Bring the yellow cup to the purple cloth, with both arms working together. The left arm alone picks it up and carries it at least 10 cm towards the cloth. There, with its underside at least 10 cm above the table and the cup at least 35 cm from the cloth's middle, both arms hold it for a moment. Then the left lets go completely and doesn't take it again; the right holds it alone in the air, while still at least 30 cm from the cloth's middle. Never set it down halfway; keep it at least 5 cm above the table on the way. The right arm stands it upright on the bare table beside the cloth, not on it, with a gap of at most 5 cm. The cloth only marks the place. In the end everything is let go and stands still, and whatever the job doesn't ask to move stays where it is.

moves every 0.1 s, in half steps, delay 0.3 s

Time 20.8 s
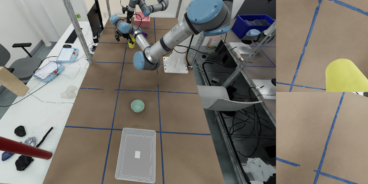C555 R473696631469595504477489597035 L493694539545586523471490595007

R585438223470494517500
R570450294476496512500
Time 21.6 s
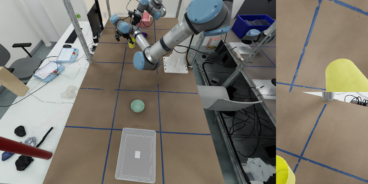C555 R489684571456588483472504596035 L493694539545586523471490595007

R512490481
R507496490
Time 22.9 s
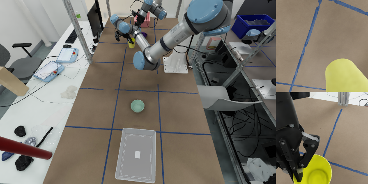C555 R495680558455586477471511595035 L493694539545586523471490595007

R468530489
R475524491
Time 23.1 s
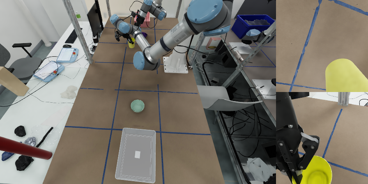C555 R494681557455586477471511595035 L493694539545586523471490595007

R479522492
R480522494
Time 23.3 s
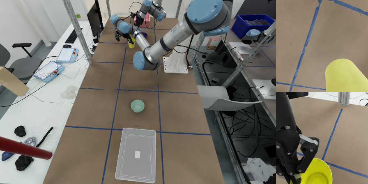C555 R492683557455586477471511595035 L493694539545586523471490595007

R482522495
R483524494
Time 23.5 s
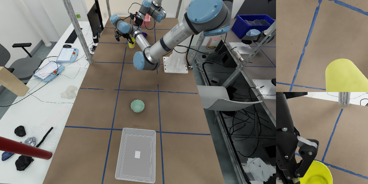C555 R491685556455586477471511595035 L493694539545586523471490595007

R483522494
R485522495
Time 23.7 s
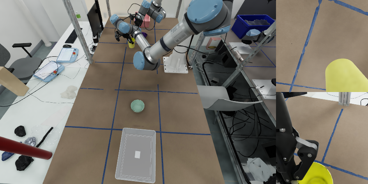C555 R490686556455586477471511595035 L493694539545586523471490595007

R486520494
R487518495
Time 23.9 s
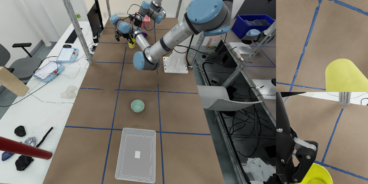C555 R489687555455586477471511595035 L493694539545586523471490595007

R489516497
R489514497
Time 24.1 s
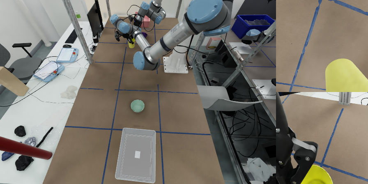C555 R488689555455586477471511595035 L493694539545586523471490595007

R492512497
R492512497
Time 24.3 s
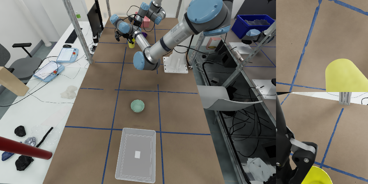C555 R487690555455586477471511595035 L493694539545586523471490595007

R492510497
R492510497
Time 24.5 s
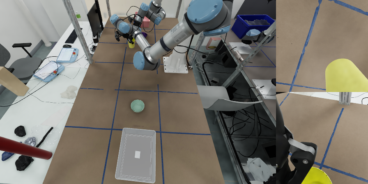C555 R487691554455586477471511595035 L493694539545586523471490595007

R493508498
R493508498
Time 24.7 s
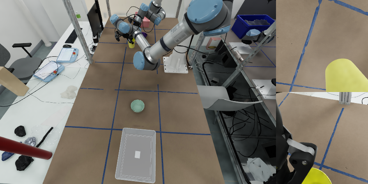C555 R486691554455586477471511595035 L493694539545586523471490595007

R493508498
R494508497
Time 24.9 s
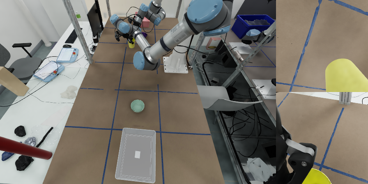C555 R486692554455586477471511595035 L493694539545586523471490595007

R494508497
R496506498
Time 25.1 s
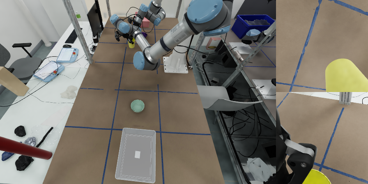C555 R486692554455586477471511595035 L493694539545586523471490595007

R496506498
R496508498
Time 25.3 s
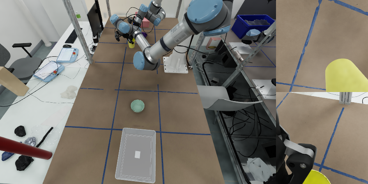C555 R485693554455586477471511595035 L493694539545586523471490595007

R496508498
R494508497
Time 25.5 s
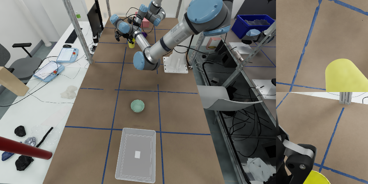C555 R485693554455586477471511595035 L493694539545586523471490595007

R496506498500500500465
R496504498500500500465
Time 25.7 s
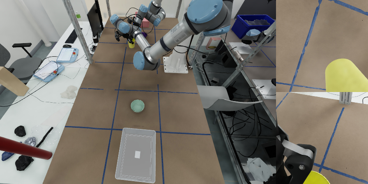C555 R485694553455586477471511595035 L493694539545586523471490595007

R497502500500500500465
hold
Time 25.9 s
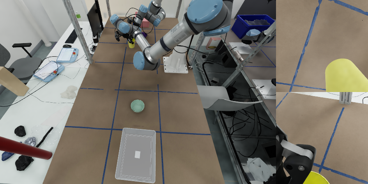C555 R484694553455586477471511595035 L493694539545586523471490595007

R500502500500500500479
R497502503501500501492
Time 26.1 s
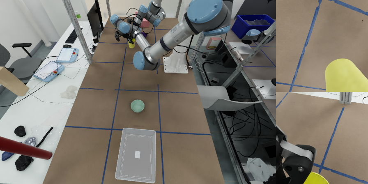C555 R484694553455586477471511595028 L493694539545586523471490595007

R497502503501500501492
R497502503501500501492
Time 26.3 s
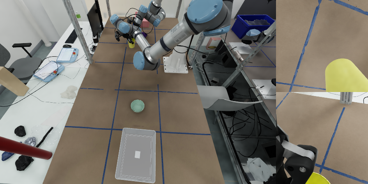C555 R484694553455586476471511595008 L493694539545586523471490595007

hold
hold
hold
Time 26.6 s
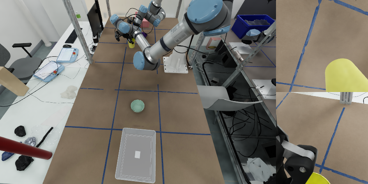C555 R484694553455586476471511595008 L493694539545586523471490595007

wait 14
L501500499500500500519
L501500499500500500519
L501500499500500500519
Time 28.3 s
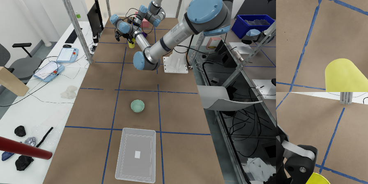C555 R484694553455586476471511595008 L493694539545586523471490595007

L501500499500500500519
L500500500500500500515
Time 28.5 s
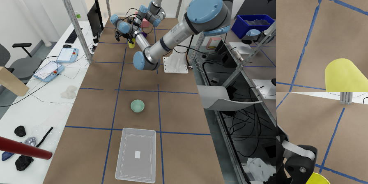C555 R484694553455586476471511595008 L493694539545586523471490595007

hold
hold
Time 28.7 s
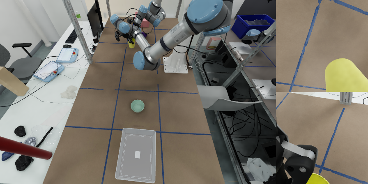C555 R484694553455586476471511595007 L493694539545586523471489595018

hold
hold
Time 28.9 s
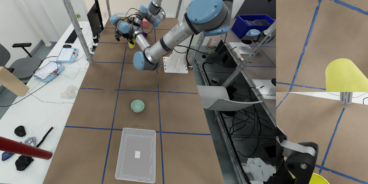C555 R484694553455586477471511595007 L493694539545586523471490595026

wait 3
L494490497
L489480494
L483470491
L478460491
L478454491
L479458492
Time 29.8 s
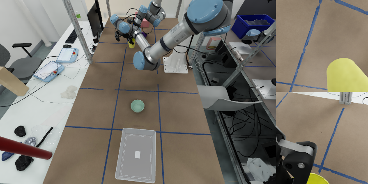C555 R484694553455586477471510595007 L493694538546586523471490595026

L479456492
L478456491
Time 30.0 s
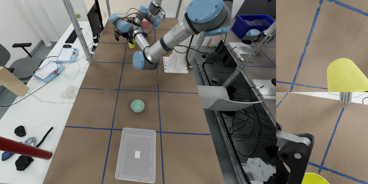C555 R484694553455586477471510595007 L491691537546586523471490595026

L478454491
L476452489
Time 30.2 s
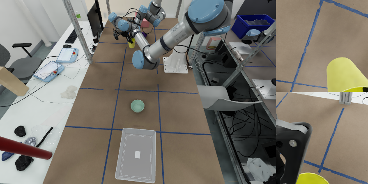C555 R484694553455586477471510595007 L490690537546586523471490595026

L476452489
L478456491
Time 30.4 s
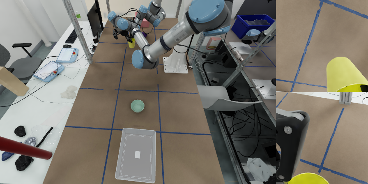C555 R484694553455586477471510595007 L489687536546586523471490595026

L483466494
L489476497
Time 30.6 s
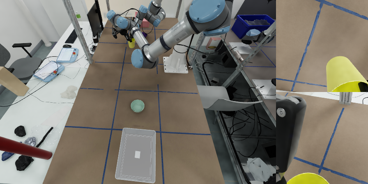C555 R484694553455586477471510595007 L488685536546586523471490595026

L494484500
L496490501
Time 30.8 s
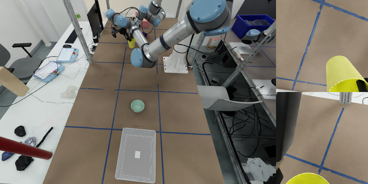C555 R484694553455586477471510595007 L487683535546586523471490595026

L499492501
L499496501
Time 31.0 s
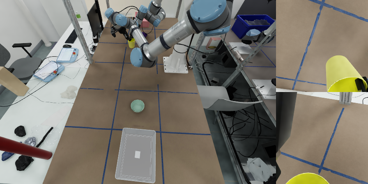C555 R484694553455586477471510595007 L486681535546586523471490595026

hold
hold
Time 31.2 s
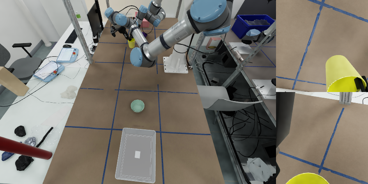C555 R484694553455586477471510595007 L486681535546586523471490595026

hold
hold
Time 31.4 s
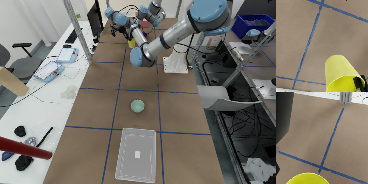C555 R484694553455586477471510595007 L485680535546586523471490595026

R500508511
R496528539
R494558588
R493590644
R498616705
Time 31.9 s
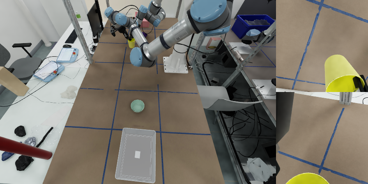C555 R484695554455586477471511595007 L485680535545586523472489595026

R500596675
R510602715
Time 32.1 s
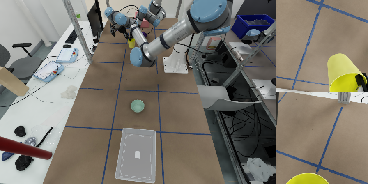C555 R484697557455586476471511595007 L485680535545586523472489595026

R527602748
R526580706
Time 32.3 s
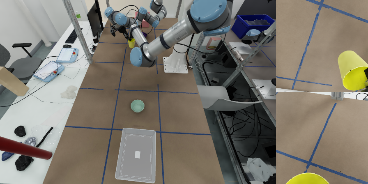C555 R483704568455586477471511595007 L485680535545586523471489595026

R545580741
R562570760
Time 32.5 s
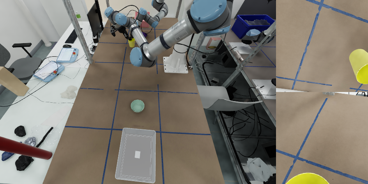C555 R484710580455586477471511595007 L485680535545586523471489595026

R554552710
R568544721
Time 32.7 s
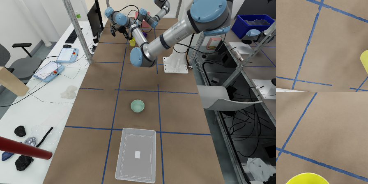C555 R485715594455586477471511595007 L485680535545586523472489595026

R577532713
R580524699
